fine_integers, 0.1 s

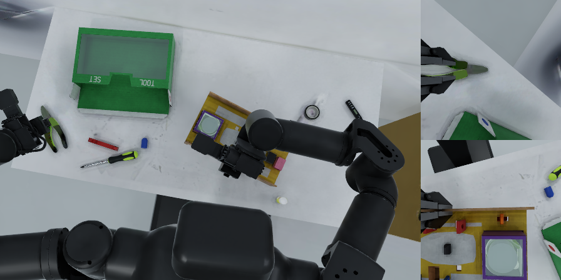R 235 -6 144, 3 14 -99, 96 -27 -1, 4. L 254 599 84, 28 20 -94, 59 -81 0, 18. Camera 153 29 1191, 13 3 -99, 17 -98 0
23547,-623,14425,-24291,-18359,-1633,404,25446,59883,8443,-28440,-9204,-5057,1803

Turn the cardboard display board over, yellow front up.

22960,1126,9632,-24537,-19695,-276,0,25419,59888,8426,-28453,-9202,-5043,1852
